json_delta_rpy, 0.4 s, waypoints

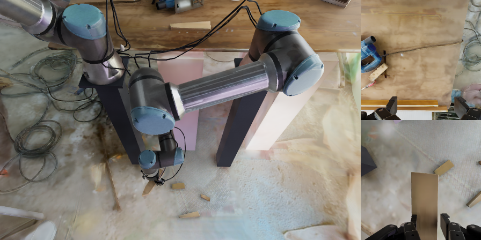R -237 136 -579, 0 -1 -100, -50 -87 0, 39. L 375 350 406, 45 0 -89, 0 100 0, 88. Camera -616 -16 607, 55 2 -84, 3 -100 0

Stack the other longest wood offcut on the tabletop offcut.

{"right": {"position": {"x": -30.7, "y": 61.1, "z": 188.0}, "rotation": {"roll": 0.2, "pitch": 0.0, "yaw": -7.6}, "grip": 0.00}}
